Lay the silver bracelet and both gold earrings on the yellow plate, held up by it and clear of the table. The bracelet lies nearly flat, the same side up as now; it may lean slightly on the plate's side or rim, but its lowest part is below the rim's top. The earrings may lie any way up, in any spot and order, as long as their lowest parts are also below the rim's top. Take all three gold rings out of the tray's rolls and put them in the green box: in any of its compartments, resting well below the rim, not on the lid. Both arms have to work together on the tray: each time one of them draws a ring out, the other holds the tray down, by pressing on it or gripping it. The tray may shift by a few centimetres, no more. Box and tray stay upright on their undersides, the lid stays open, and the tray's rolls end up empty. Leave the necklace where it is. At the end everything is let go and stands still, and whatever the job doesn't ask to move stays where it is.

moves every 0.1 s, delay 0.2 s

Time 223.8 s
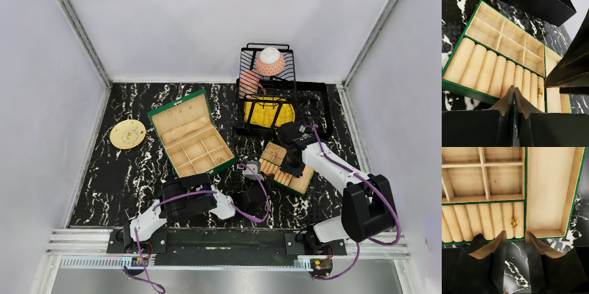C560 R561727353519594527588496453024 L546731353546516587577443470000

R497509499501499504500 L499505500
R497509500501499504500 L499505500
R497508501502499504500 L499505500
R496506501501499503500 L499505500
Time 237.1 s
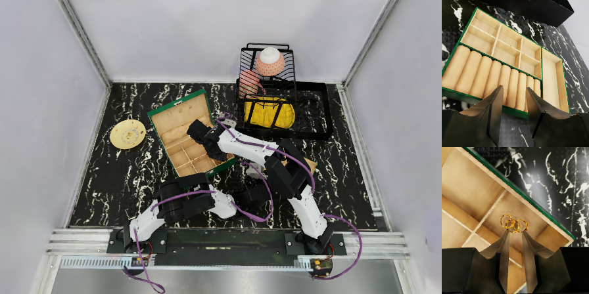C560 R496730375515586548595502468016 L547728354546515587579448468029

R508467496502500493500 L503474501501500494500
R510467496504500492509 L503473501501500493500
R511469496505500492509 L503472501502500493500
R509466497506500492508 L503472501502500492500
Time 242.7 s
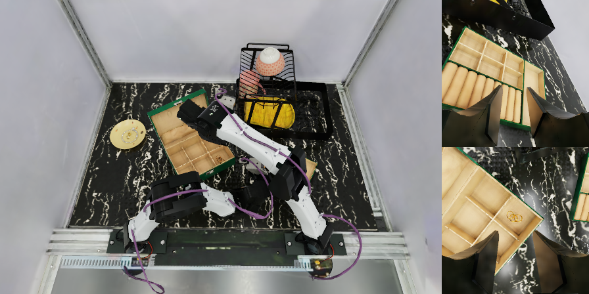C560 R497698376521578559595499468044 L548718354547511588575444467030

R501502500
R501502500
R501502500
R501502500
R501502500
done
